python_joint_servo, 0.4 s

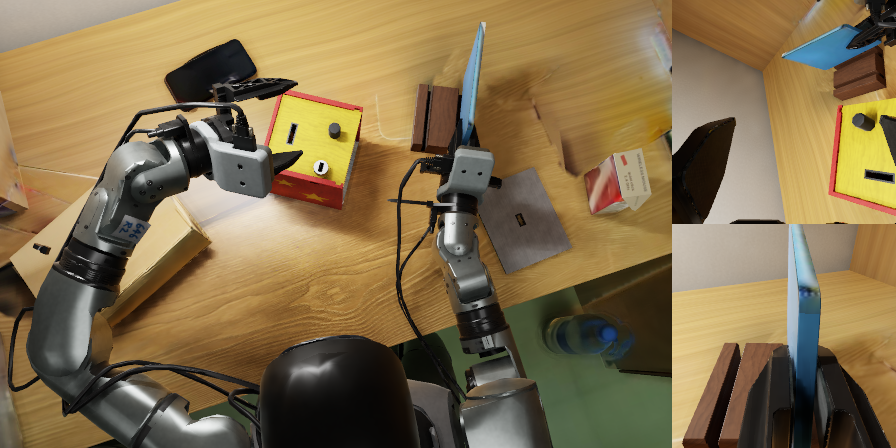R joints -14 -9 4 -5 13 9 -23, 369 -215 81, 96 -28 -7, -28 -96 0, 8. L joints -90 65 -64 10 -37 -18 -46, 351 22 257, 30 -88 -36, -66 8 -75, 81. Camera 97 10 942, 19 -3 -98, -15 -99 0
right.servo_j([-0.240, -0.161, 0.066, -0.080, 0.233, 0.160, -0.402])
right.gripper.move(0.008)
left.servo_j([-1.565, 1.136, -1.119, 0.174, -0.654, -0.322, -0.799])
left.gripper.move(0.081)

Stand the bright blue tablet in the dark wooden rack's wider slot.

right.servo_j([-0.239, -0.157, 0.070, -0.035, 0.228, 0.120, -0.391])
right.gripper.move(0.000)
left.gripper.move(0.082)
